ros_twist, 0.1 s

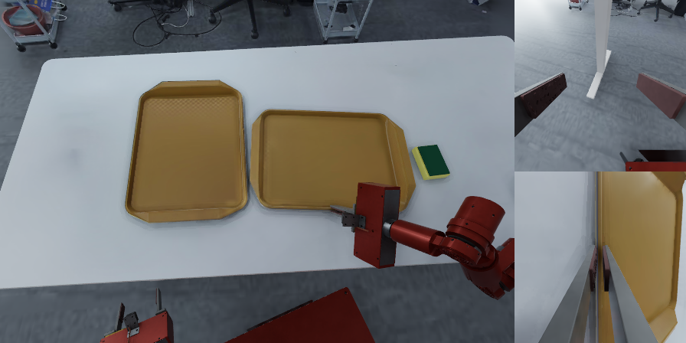R 490 -162 34, 56 14 -81, 80 -34 50, 6. L 489 395 -164, 75 -1 -66, 1 -100 2, 94. Base. Camera 373 130 711, 38 -19 -90, -37 -93 4

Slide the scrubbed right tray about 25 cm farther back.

right_twist: {linear: {x: 0.105, y: -0.048, z: 0.003}, angular: {x: -0.02, y: 0.00, z: 0.04}}
right_gripper: {position: 0.000}
left_twist: {linear: {x: 0.000, y: 0.000, z: 0.000}, angular: {x: 0.00, y: 0.00, z: 0.00}}
left_gripper: {position: 0.094}
cmd_vel: {linear: {x: 0.000, y: 0.000}, angular: {z: 0.00}}
